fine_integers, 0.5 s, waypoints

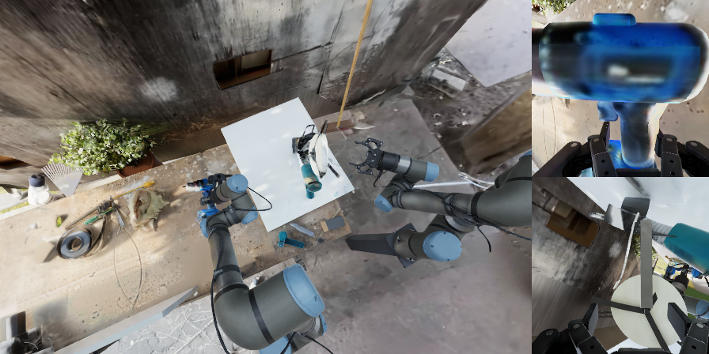R 501 -246 291, 72 69 -13, -66 61 -44, 88. L 636 418 92, 19 57 -80, -7 -81 -59, 54. Camera 349 237 1093, 26 -13 -96, -45 -89 -1
50141,-24556,29057,-9813,13970,2266,8760,63578,41839,9215,-25099,1703,-2111,5379

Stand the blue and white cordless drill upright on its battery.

50142,-24568,29040,-9822,13967,2274,8760,64106,41832,10539,-23738,-2192,-5538,1364
